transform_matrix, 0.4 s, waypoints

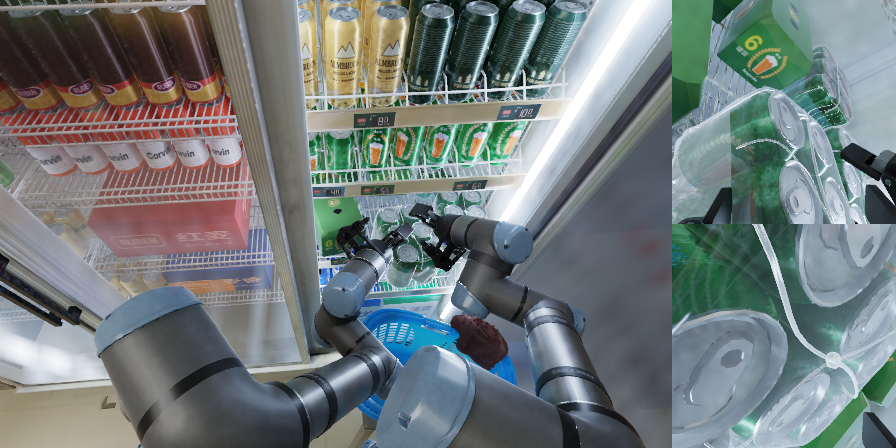R 641 -232 135, 67 33 -67, 29 71 64, 88. L 595 -152 148, 78 -46 -43, 7 -62 78, 88. Camera 73 2 890, 60 0 -80, -1 -100 0
right matrix: -0.688 0.290 0.665 0.641 0.622 0.708 0.335 -0.232 -0.374 0.644 -0.668 0.135; gripper: 0.088
left matrix: 0.628 0.067 0.775 0.595 0.636 -0.617 -0.463 -0.152 0.447 0.784 -0.431 0.148; gripper: 0.088

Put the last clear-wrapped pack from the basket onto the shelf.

right matrix: -0.684 0.233 0.691 0.667 0.602 0.715 0.355 -0.218 -0.411 0.659 -0.629 0.132; gripper: 0.087
left matrix: 0.599 0.080 0.797 0.620 0.671 -0.593 -0.445 -0.148 0.437 0.801 -0.409 0.149
